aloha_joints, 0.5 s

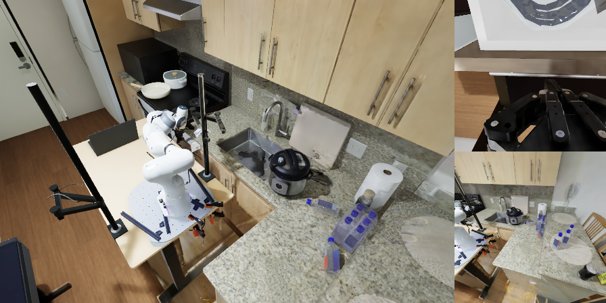R joints -12 -79 140 -61 65 121 -148, 392 641 115, -16 18 -97, -8 -98 -17, 1. Camera -324 -783 1353, 50 56 -66, 74 -67 0
[-0.201, -1.373, 2.439, -1.067, 1.140, 2.107, -2.585, 0.01]

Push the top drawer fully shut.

[-0.181, -1.411, 2.464, -1.080, 1.127, 2.148, -2.567, 0.00]
